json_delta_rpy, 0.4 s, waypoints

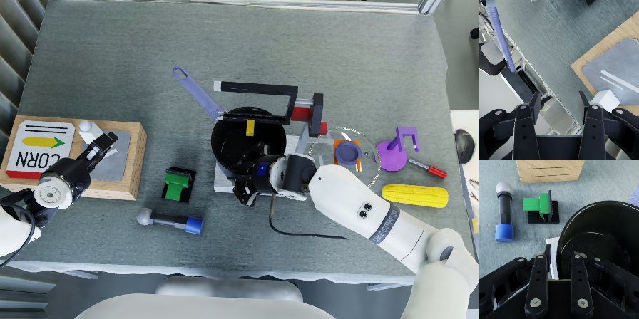R 407 -15 148, 27 56 -78, 96 -25 15, 25. L 446 259 197, 78 -24 -58, -34 62 -71, 49. Camera 122 -36 988, 36 1 -93, 4 -100 0

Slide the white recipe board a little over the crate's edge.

{"right": {"position": {"x": 0.0, "y": 0.2, "z": 0.3}, "grip": 0.30}, "left": {"position": {"x": 65.4, "y": 111.1, "z": -15.4}, "rotation": {"roll": 24.1, "pitch": 8.4, "yaw": -6.3}, "grip": 0.57}}
